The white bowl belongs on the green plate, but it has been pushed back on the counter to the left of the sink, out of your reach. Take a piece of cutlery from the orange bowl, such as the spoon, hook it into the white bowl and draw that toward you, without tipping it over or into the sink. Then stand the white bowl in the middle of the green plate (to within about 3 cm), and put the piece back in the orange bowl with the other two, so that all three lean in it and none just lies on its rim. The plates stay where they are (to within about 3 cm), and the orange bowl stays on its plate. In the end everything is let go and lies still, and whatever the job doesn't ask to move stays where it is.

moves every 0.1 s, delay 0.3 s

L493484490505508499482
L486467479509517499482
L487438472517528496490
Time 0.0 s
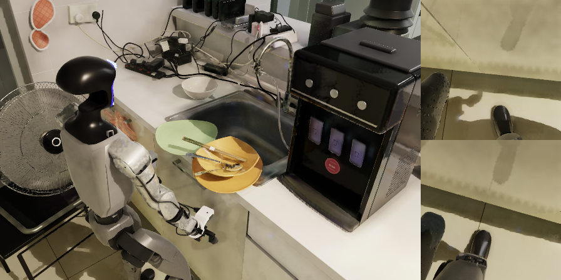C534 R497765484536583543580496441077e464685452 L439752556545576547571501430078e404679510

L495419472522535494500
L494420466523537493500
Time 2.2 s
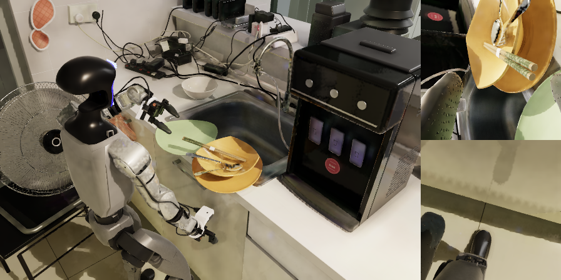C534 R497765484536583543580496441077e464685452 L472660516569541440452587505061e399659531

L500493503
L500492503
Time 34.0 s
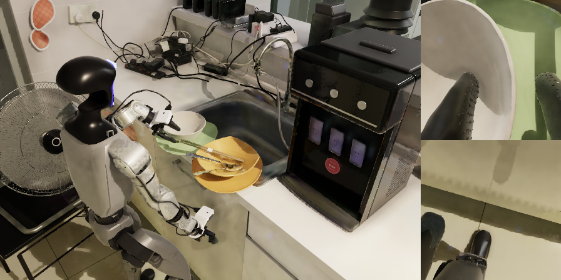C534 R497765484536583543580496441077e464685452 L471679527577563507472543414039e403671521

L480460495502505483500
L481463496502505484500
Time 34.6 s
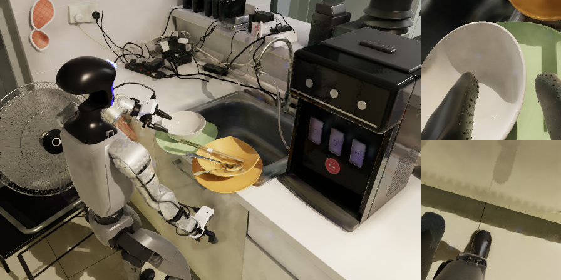C534 R497765484536583543580496441077e464685452 L464665527588546505478550416039e396673520

hold
L499503498
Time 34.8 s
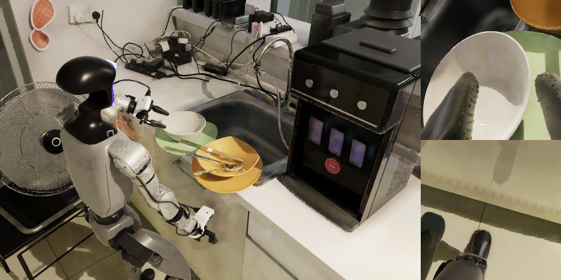C534 R497765484536583543580496441077e464685452 L462662527591542504479553417039e394673520

L500503498
L500502499
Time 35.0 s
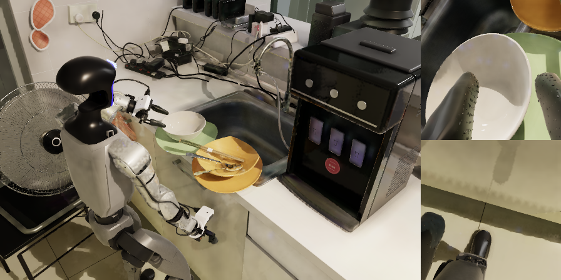C534 R497765484536583543580496441077e464685452 L462661526591542504479553418039e394673520

hold
hold
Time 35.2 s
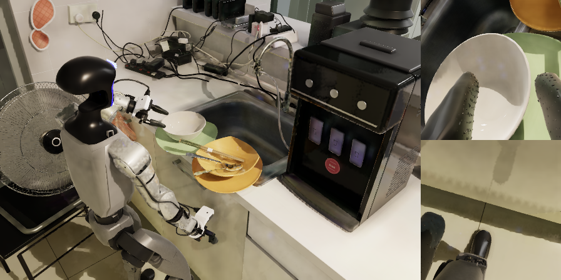C534 R497765484536583543580496441077e464685452 L462662526591542504479552417039e394673520

hold
hold
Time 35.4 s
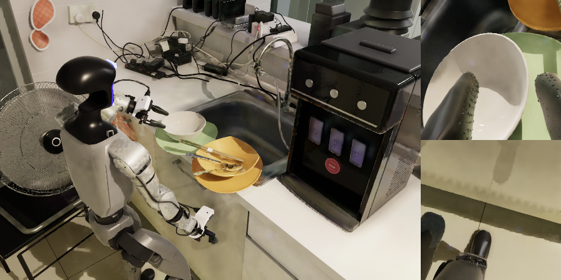C534 R497765484536583543580496441077e464685452 L462662526591542503479552417039e394673520

hold
hold
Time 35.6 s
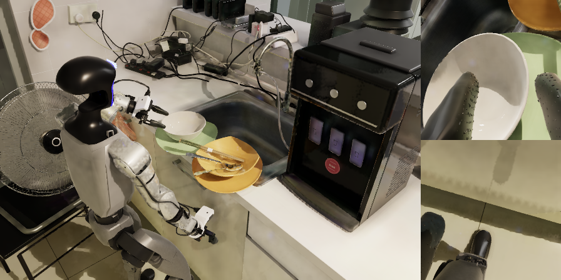C534 R497765484536583543580496441077e464685452 L462662526591542503479552417039e394673520

hold
hold
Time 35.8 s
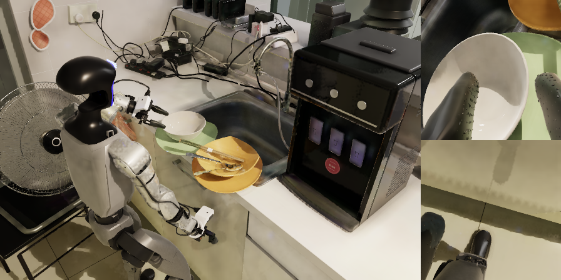C534 R497765484536583543580496441077e464685452 L462662526591542503479552417039e394673520

hold
hold
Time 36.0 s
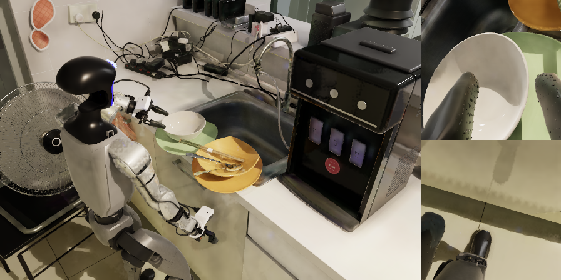C534 R497765484536583543580496441077e464685452 L462662526591542503479552417039e394673520

hold
hold
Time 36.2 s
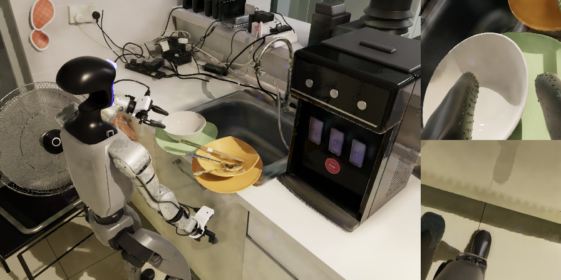C534 R497765484536583543580496441077e464685452 L462662526591542503479552417039e394673520

hold
